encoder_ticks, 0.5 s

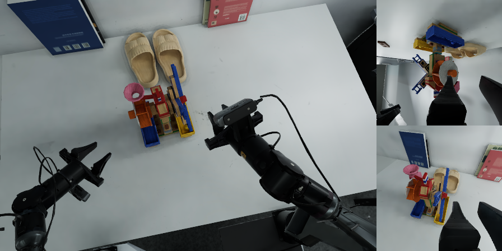R joints 44 69 -69 -36 39 43, 313 -102 339, 82 27 -50, 31 -95 -1, 33. L joints 22 74 -40 -72 58 -72, 309 230 191, 59 -63 -50, 74 68 1, 47. Camera 118 13 930, 29 -6 -96, -19 -98 0
2548,2835,1268,1643,2496,2535,33,2300,2889,1592,1233,2709,1233,47

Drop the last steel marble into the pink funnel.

done
